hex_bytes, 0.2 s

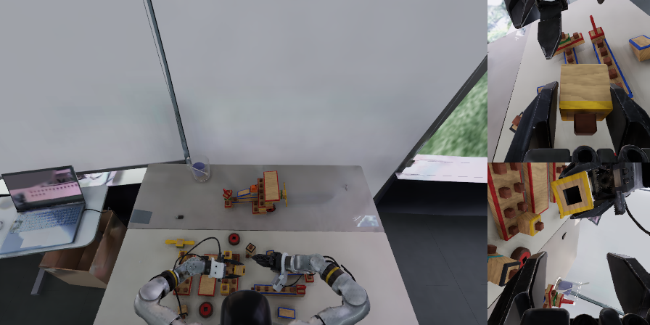R 34 923 336, -90 36 24, -38 -92 -4, 45. L -27 949 307, 96 26 1, -9 38 -92, 31. Camera 1086, -1 76 65, 100 2 0

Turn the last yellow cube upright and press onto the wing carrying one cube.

7068156B38D56ECA9C6E574887D6BA76C54B7B8FFF
